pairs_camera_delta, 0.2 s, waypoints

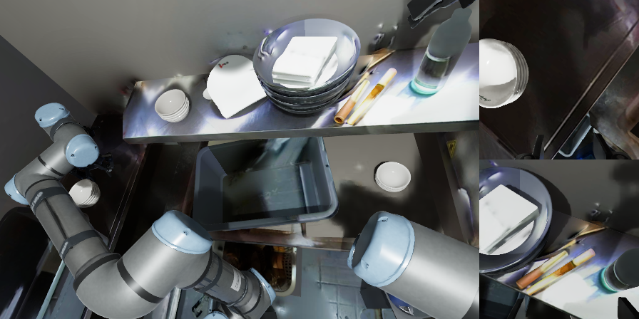R 342 -256 441, 8 3 100, 94 -33 -7, 87. L -502 61 922, -1 58 81, 90 -34 26, 51. Camera 1062, -26 -49 -83

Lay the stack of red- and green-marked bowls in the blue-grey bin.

L: position x=-74 y=-15 z=+54 rotation rx=-8.2 ry=-9.4 rz=+2.1 grip=-1
